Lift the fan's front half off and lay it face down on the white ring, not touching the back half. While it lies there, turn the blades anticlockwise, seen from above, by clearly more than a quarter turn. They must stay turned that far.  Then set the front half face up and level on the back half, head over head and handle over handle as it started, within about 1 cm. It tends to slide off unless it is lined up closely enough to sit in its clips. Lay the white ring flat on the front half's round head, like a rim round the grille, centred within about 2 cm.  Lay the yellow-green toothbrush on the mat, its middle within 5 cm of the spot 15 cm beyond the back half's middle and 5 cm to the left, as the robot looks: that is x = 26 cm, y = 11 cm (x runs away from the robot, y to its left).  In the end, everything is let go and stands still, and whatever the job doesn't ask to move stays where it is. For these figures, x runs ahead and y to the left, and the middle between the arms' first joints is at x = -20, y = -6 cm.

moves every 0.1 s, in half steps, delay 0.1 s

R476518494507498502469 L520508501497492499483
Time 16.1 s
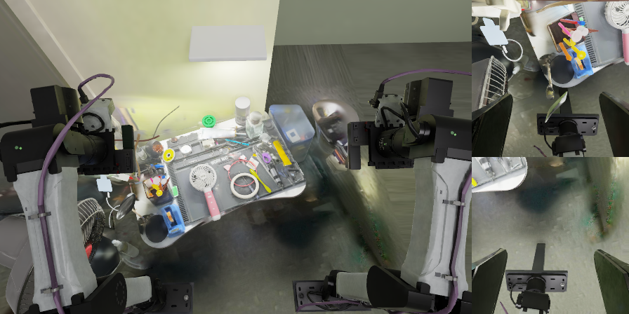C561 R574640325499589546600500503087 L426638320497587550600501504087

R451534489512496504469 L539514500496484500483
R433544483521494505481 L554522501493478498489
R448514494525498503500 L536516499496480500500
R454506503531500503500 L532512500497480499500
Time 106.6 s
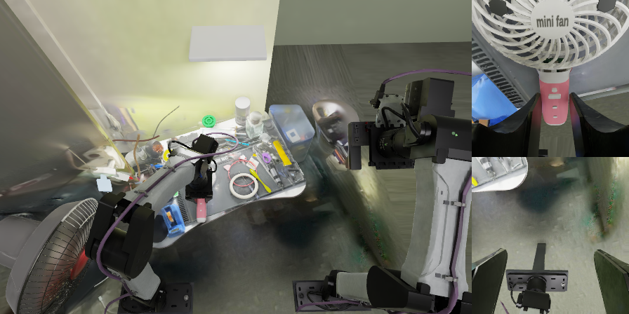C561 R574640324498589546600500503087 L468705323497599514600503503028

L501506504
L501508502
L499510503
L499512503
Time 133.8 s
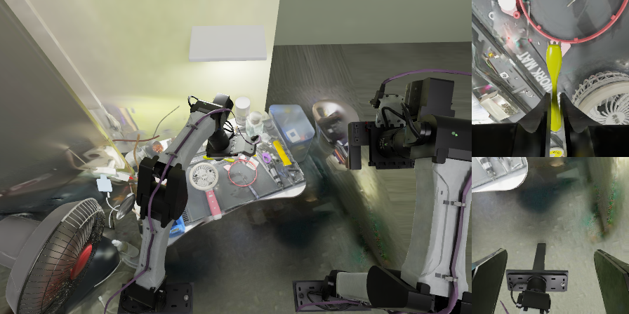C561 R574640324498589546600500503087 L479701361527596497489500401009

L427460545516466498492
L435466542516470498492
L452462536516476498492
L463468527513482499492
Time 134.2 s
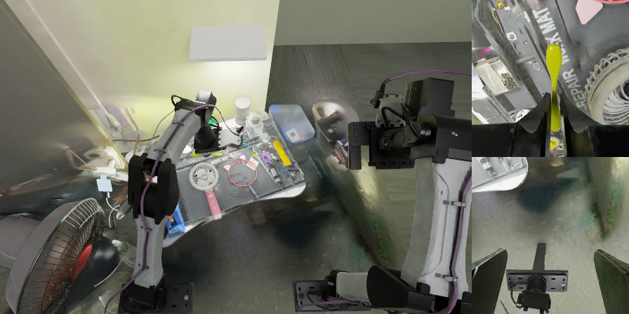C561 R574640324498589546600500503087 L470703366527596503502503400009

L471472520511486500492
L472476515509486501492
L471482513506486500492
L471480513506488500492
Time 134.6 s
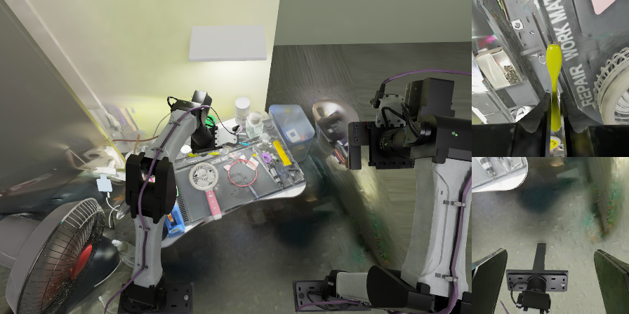C561 R574640324498589546600500503087 L468705367527596504505503400009

L473480515509488501492
L475482512506490500492
L475482512506490500492
L476476516507490502492
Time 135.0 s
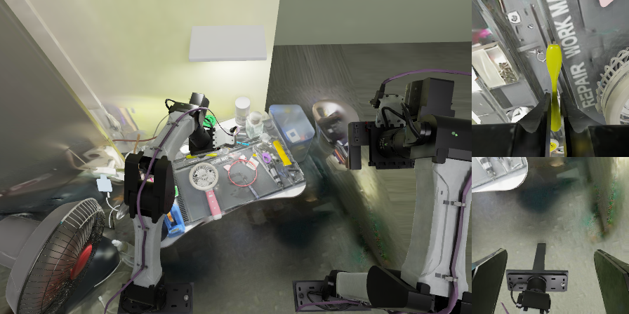C561 R574640324498589546600500503087 L466707367527596504507503400009

L479476512506490500492
L483476511506492500492
L482476509504492500492
L483472511504492500492
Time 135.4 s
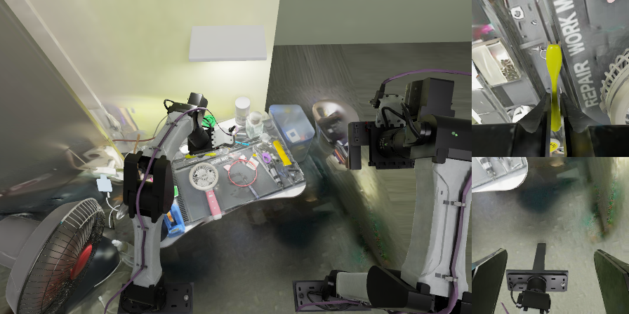C561 R574640324498589546600500503087 L465707367527596505507503400009

L485472510506492500492
L485472510506492500492
L487472509506492500492
L491472510506494500492
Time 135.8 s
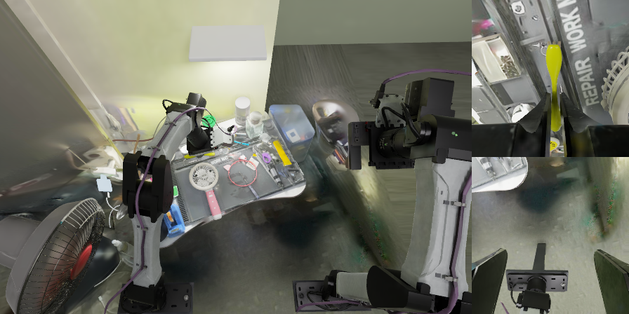C561 R574640324498589546600500503087 L464707368527596505509503400009

L497472508506496500492
L501474508506498500492
L503474507506500500492
L503476507
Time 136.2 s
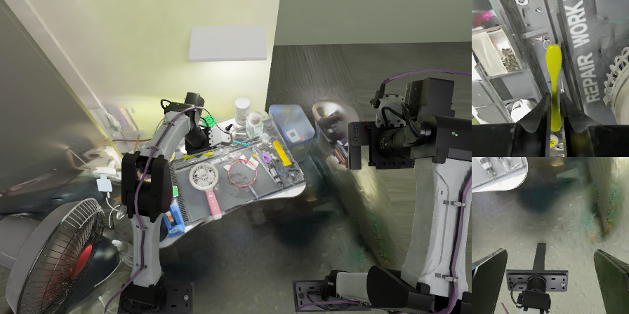C561 R574640324498589546600500503087 L463706368526596507511504401009

L501480504
L502490499
hold
L500506496
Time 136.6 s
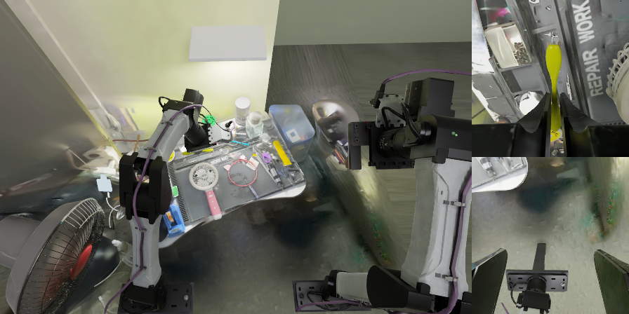C561 R574640324498589546600500503087 L463703369527596510511507401009

L500506496
L500506496
L500506496
L500506496
L500506496
L500506496
L499506498
L499504498
L499504498
L500504500
L500504500
L501518504
L503534507503500501492
L502542506
L501550502500500500492
L500546500
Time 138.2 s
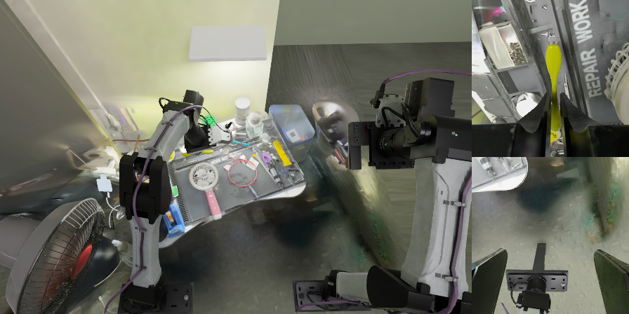C561 R574640324498589546600500503087 L463705368526596508511505401009

L501540504
L501536504
L501532504
L501530502
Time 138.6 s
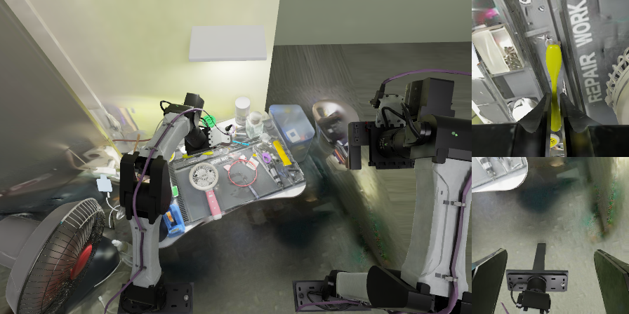C561 R574640324498589546600500503087 L463707368526596509511506401009

L502528499498500501492
L501528497498500501516
L501526497496500501516
L500516494496500500520
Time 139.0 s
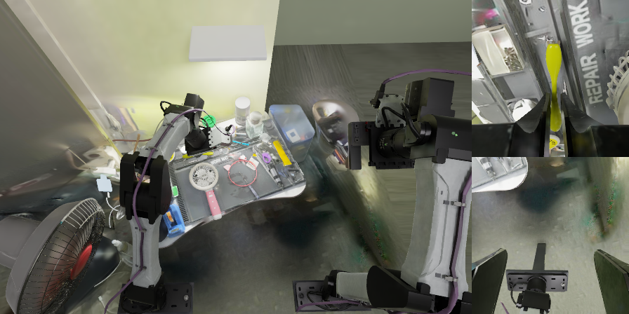C561 R574640324498589546600500503087 L463707368526596509511506401023

L499506492494500500507
L500484489494500500500
L502462489494498500500
L515442477494498500520
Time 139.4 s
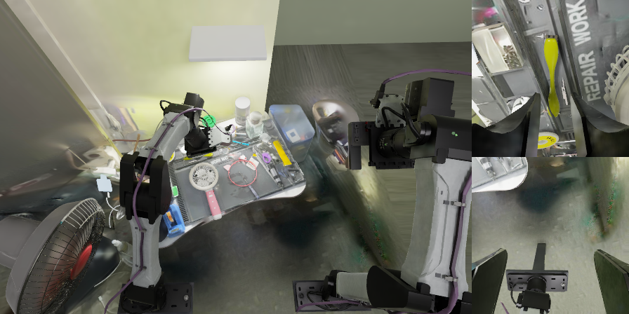C561 R574640324498589546600500503087 L463705368526596508511505401030

L528430466494496500520
L546420446494496502513
L558402435
L568386437504500499500
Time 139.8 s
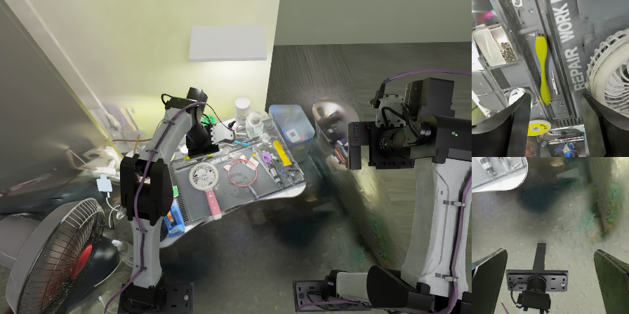C561 R574640324498589546600500503087 L468696363525597505511502401050

L569384446509500496500
L544418464507498497500
L519456478
L502484489
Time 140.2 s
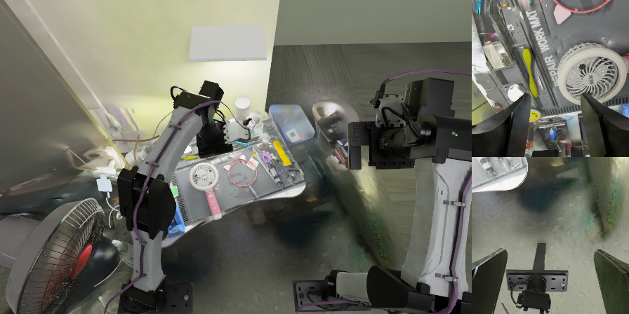C561 R574640324498589546600500503087 L478682357527596509509506401050

L495494493
L497494497
L497494499
L499494498
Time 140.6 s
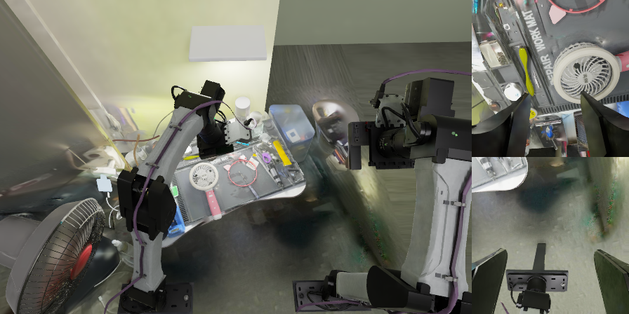C561 R574640324498589546600500503087 L477682356526596508510505401050

L500494500
L500494500
L500494500
L500494500
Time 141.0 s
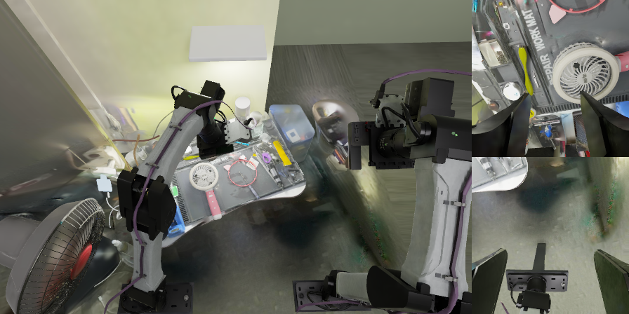C561 R574640324498589546600500503087 L477682356526596508511505401050

L500494500
L500496500
hold
hold
hold
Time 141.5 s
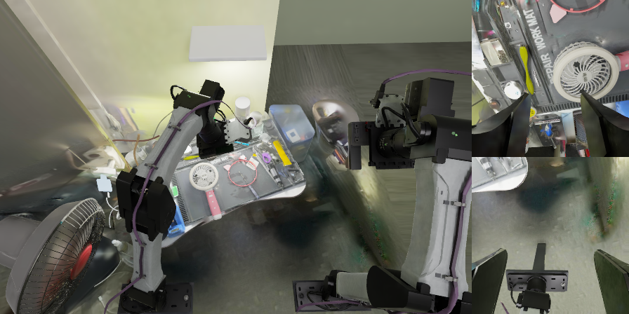C561 R574640324498589546600500503087 L477681356526596509511506401050

hold
hold
hold
hold
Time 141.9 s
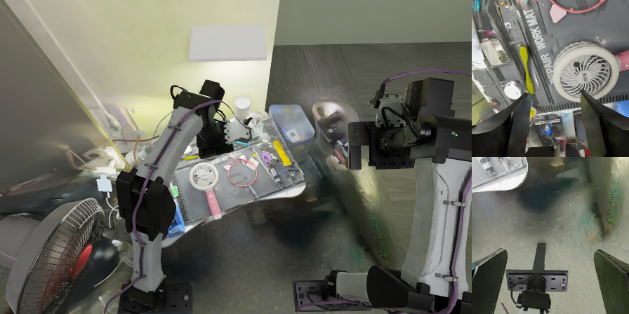C561 R574640324498589546600500503087 L477681356526596509511506401050

hold
hold
hold
hold
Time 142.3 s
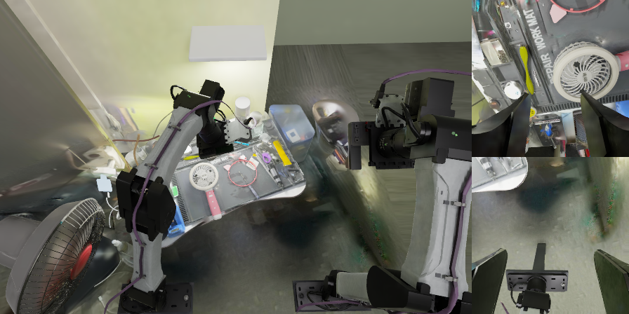C561 R574640324498589546600500503087 L477681356526596509511506401050

hold
hold
hold
hold
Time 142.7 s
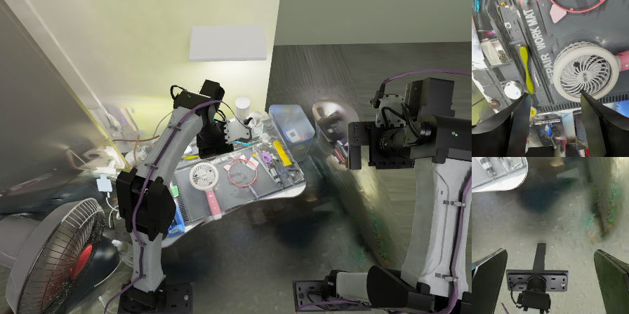C561 R574640324498589546600500503087 L477681356526596509511506401050

done
